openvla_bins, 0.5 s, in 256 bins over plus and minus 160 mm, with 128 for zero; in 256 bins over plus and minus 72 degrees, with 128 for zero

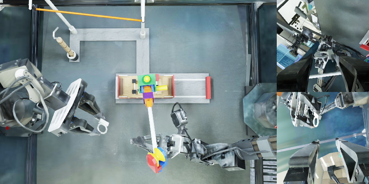R -10 136 610, -97 -23 -11, -18 31 93, 29. L -103 86 577, 59 60 54, 14 -74 66, 37. Camera 857, -2 -8 -100

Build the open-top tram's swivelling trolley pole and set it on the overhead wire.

105 113 129 106 97 146 130 128 128 128 128 128 128 0
